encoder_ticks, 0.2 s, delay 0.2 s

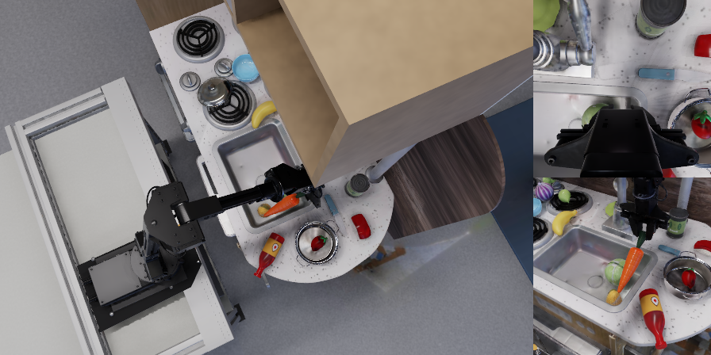R joints 0 18 14 3 48 -4, 366 5 139, 17 2 -98, 6 -100 -1, 17. Camera 202 -130 1060, 9 21 -97, 91 -41 0
2049,2251,2205,2081,2596,1998,17

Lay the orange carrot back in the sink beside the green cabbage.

2051,2233,2199,2076,2626,2000,0
